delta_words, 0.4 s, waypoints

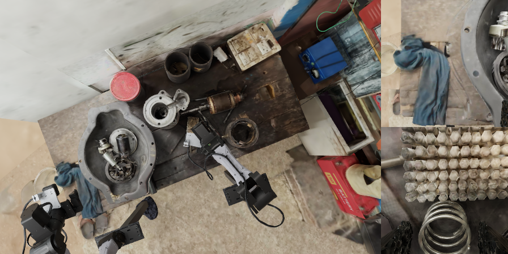R 51 1382 1, -18 98 5, 15 -3 99, 52. L -454 1082 -196, -17 88 45, 94 1 34, 93. Camera 1404, 0 100 5, 100 0 0

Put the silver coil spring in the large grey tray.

R left 4 down 5 away 3 tipaway 1 ccw 1 close 5 L right 0 close 1
